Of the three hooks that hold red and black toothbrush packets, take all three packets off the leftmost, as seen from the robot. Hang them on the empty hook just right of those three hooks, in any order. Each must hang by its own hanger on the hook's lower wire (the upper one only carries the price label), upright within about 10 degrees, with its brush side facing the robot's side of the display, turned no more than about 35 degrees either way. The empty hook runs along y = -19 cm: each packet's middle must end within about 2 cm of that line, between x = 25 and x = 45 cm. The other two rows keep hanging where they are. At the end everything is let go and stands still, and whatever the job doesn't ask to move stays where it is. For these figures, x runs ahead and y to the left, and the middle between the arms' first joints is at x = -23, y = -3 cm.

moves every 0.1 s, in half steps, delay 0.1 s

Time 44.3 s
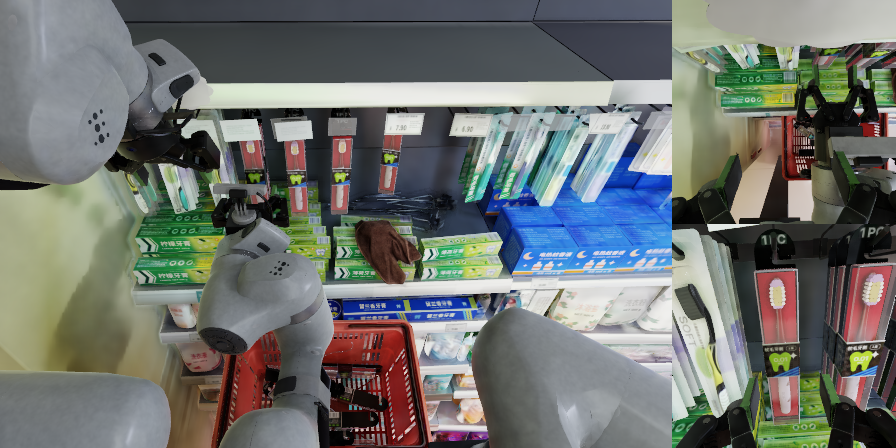C543 R463625410499502600600500501062e504613244 L441595374497589546600500506088e431547225

hold
R497498510
R493498518
R492498535
R489500545
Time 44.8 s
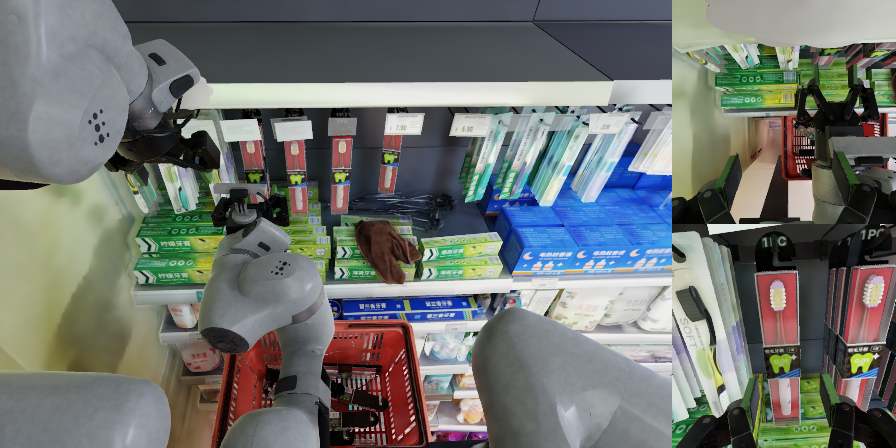C543 R463625410498502600600500502062e504613244 L441595374497589546600500506088e431547225

R487500545
R483498545
R482498539
R482496533
R484496525
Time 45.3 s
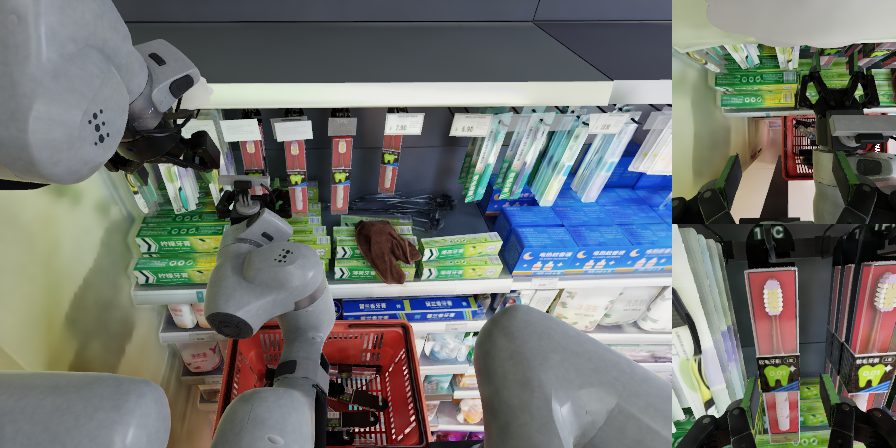C543 R463625416499502600600500501062e500614249 L441595374497589546600500506088e431547225

R483496521
R485496519
R485494515
R487494513
R487494511
